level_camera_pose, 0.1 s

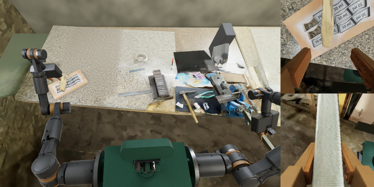R 708 895 205, 18 74 -65, -95 -3 -30, 22. L -561 844 569, 0 99 12, 100 -1 10, 44. Camera 996, 0 88 48, 100 0 0
R677724301518574435405497470022 L360711392500599512600499510044

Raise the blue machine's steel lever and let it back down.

R677723302519573434405497469011
